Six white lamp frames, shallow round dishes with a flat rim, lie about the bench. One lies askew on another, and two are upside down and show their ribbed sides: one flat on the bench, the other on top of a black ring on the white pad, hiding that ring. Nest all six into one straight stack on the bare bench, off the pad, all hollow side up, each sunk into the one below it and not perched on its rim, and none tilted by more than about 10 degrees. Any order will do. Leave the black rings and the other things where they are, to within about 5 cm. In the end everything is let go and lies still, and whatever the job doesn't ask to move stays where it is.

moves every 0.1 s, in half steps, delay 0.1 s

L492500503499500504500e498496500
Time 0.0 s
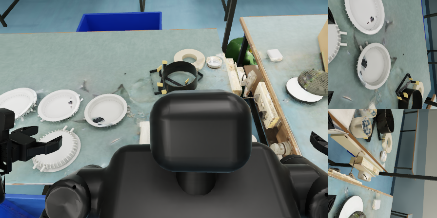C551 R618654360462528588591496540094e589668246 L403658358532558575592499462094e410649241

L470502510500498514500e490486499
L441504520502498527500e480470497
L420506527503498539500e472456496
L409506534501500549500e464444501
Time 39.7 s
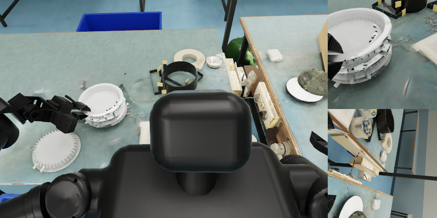C551 R618654360462528588591496540094e589668246 L421670389540575553456566439011e381625275

L500508502
L500508500
L498508500
L500508500
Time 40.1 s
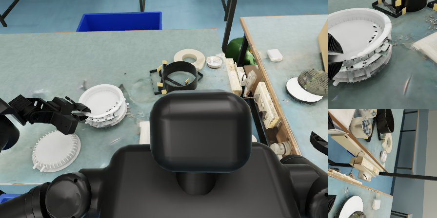C551 R618654360462528588591496540094e589668246 L421671389540575553457567439011e381625275

L500508500
L500508502
L498508502
L498508500
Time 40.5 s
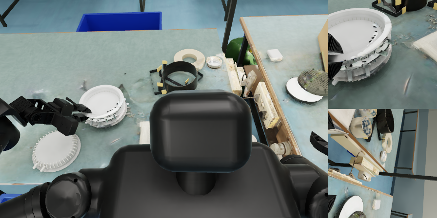C551 R618654360462528588591496540094e589668246 L421672389540574553457567439011e381625275

L498510500
L498512500
L498514500
L500500500500500500490
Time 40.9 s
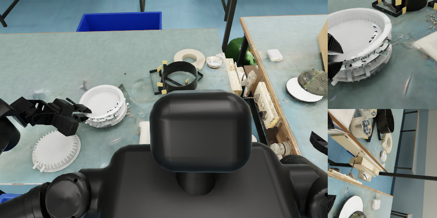C551 R618654360462528588591496540094e589668246 L421673389541574554457567440011e381625275

L500500500
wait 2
L500500502500500500514
L502498502500500500513
L489476488500500500512
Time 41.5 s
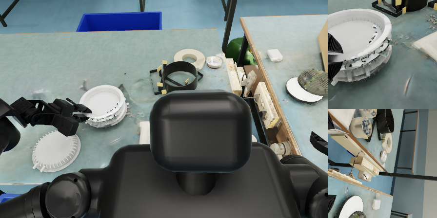C551 R618654360462528588591496540094e589668246 L421673389541574554457567440015e381626274

L479454473500500500505
L477434477
L486428484
L495454495
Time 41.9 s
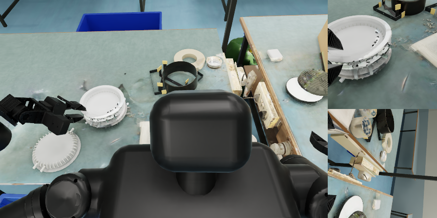C551 R618654360462528588591496540094e589668246 L418664385541574553458567439023e382626271

L498484500
hold
hold
L500498502502502502500e500500500
L499498506507504507500e500500500
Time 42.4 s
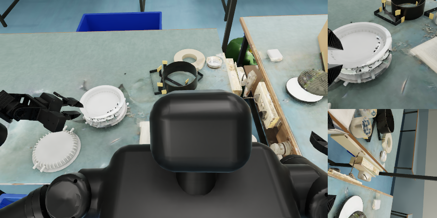C551 R618654360462528588591496540094e589668246 L417660384541574554457568440023e382626271

L498496512513506512500e500498500
L500492516518508515500e500496500
L502490516522512519500e500496500
L504492517523516523500e498496502
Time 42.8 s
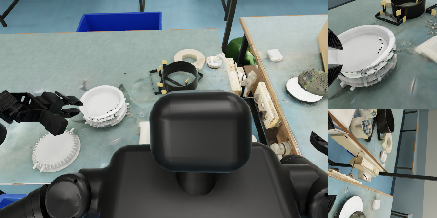C551 R618654360462528588591496540094e589668246 L417659387537571560449569449023e382626271

L506492517525520526500e497494504
L508494513526526528500e497492504
L509496509526528532500e498492502
L510502503524530534500e498494502
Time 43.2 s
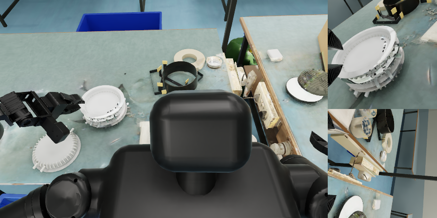C551 R618654360462528588591496540094e589668246 L417658390534566567429565471023e382625271

L510508497522534533500e497494504
L505516493517534535500e497492504
L500522488513534536500e497492504
L495526481507534535500e497492504
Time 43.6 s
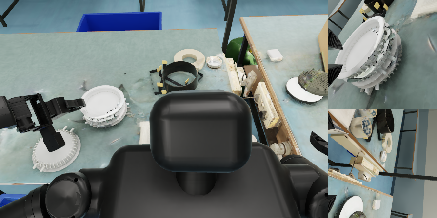C551 R618654360462528588591496540094e589668246 L418661389533564569412547499023e381624271

L485530478504532533500e497492504
L475532476500530532500e497492504
L469532474496526532500e497492504
L463528475496522530500e497492504
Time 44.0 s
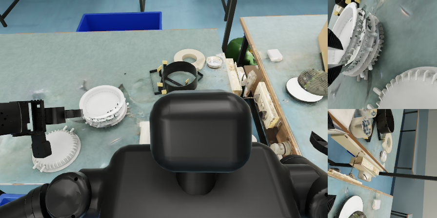C551 R618654360462528588591496540094e589668246 L414667384532571562405525520023e381623272

L459524476494518527500e498494502
L457520476491514525500e497494504
L461514478491510521500e497494504
L464510483494508517500e500496502
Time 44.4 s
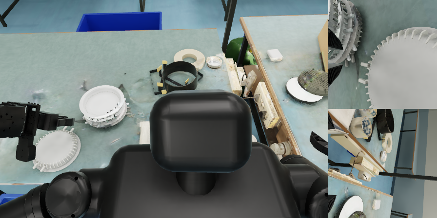C551 R618654360462528588591496540094e589668246 L405672379524580555405508530023e381621272

L470508486494506513500e500496500
L477504489495504509500e500496500
L487502494497502506500e500498500
Le500500500
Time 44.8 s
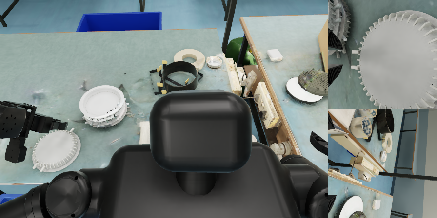C551 R618654360462528588591496540094e589668246 L399674377519584551406501533023e381621273

hold
hold
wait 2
L503510506500502500519
L504520513500502500519
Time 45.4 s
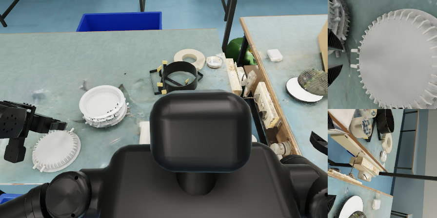C551 R618654360462528588591496540094e589668246 L398674377519584551406500534025e380621273

L506526517500500500515
L502528516500498502506
L504526515
L504526515
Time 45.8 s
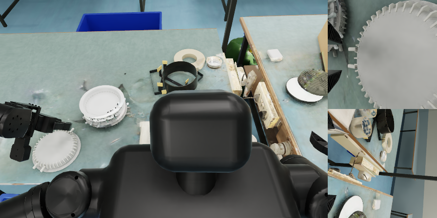C551 R618654360462528588591496540094e589668246 L399678380518584552406499534041e380621275

L504526517
L502528512
L503530510
L501532510
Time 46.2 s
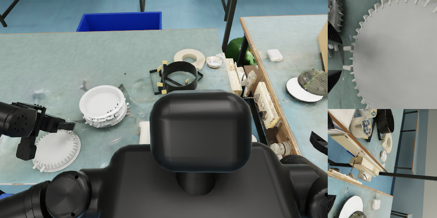C551 R618654360462528588591496540094e589668246 L400683383519584552406500534042e380620277

L501528508
L497522494
L491518481
L491516477
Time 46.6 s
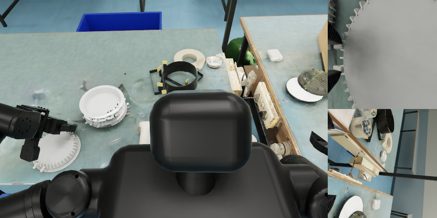C551 R618654360462528588591496540094e589668246 L400687384518584552406499534042e380620278

L493510475
L494504473
L490502470
L490504472
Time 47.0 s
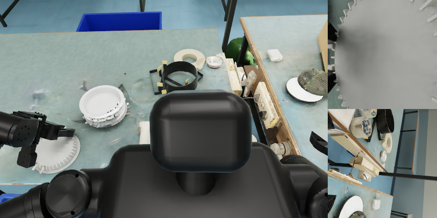C551 R618654360462528588591496540094e589668246 L399688379518583552406500534042e381622272

L488504470
L488504468
L486506466
L490506470
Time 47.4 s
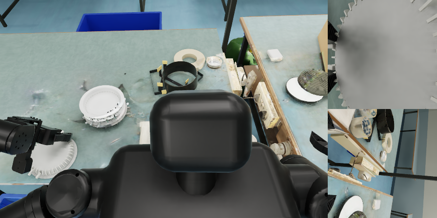C551 R618654360462528588591496540094e589668246 L397688374519583552406500534042e382622267

L488506470
L488504468
L486506466
L490504470
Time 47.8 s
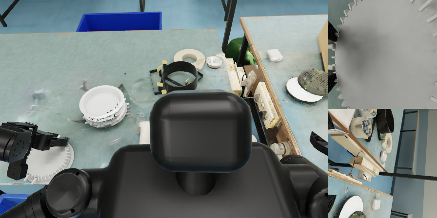C551 R618654360462528588591496540094e589668246 L395688369519583552406499534042e385623261

L488506470
L488504468
L486504466
L488506470
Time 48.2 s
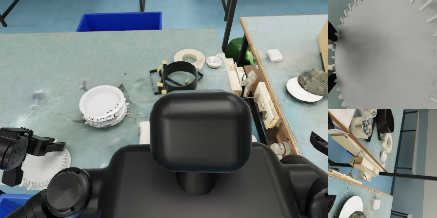C551 R618654360462528588591496540094e589668246 L393688364519583552406500534042e387622256

L495494489
L501480506
L501442506
L496410499
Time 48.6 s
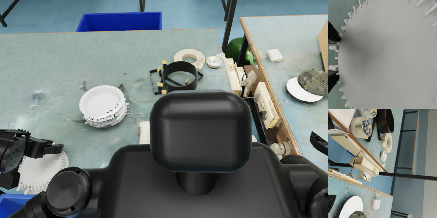C551 R618654360462528588591496540094e589668246 L393686362519584550406501534042e387622255

L492396497502500500490
L494396497502502500490
L492394497504500503486
L491394495504498503490
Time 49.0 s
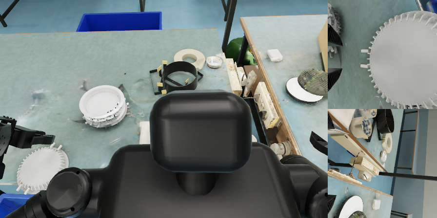C551 R618654360462528588591496540094e589668246 L392667360519584550406501534034e386618257

L493394495504500501488e493450509
L492396497502500500491e495440509
L490440497500500502494
L496480501
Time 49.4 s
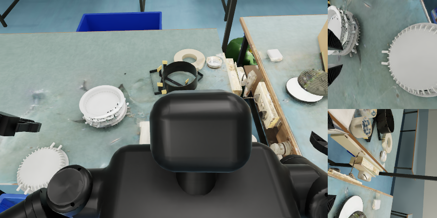C551 R618654360462528588591496540094e589668246 L391648358519584551406501534022e385611259

hold
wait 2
L503504496498500498500e500500498
L517518490495500489500e503502494
L537540481491502477500e506502487
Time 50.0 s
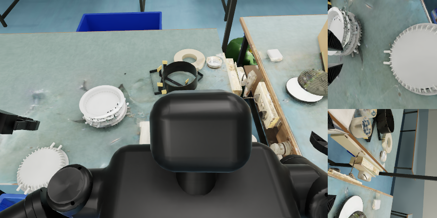C551 R618654360462528588591496540094e589668246 L392647358521584550406502535020e385610259

L552556473487504464500e511504479
L566564463484504451500e514504474
L577564456486500442500e517504466
L579558452485492433500e522504461
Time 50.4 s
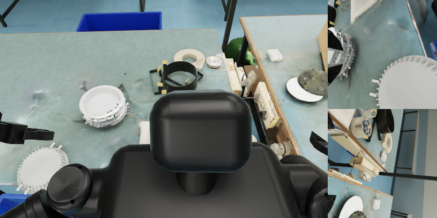C551 R618654360462528588591496540094e589668246 L404657352546578543412531537020e387611254

L575544452488486428500e526502459
L564528458492478422500e531500454
L545518464494468423500e535498452
L518512470498458425500e537496451
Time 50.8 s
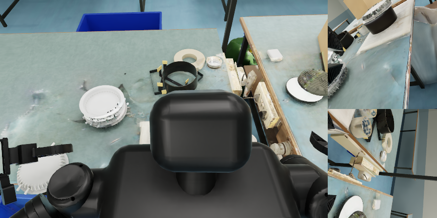C551 R618654360462528588591496540094e589668246 L419663344575547546438574526020e393611246

L487510474502448430500e543494449
L457516472501440436500e545490452
L434526463502434444500e547488454
L416536448501430452500e548486456
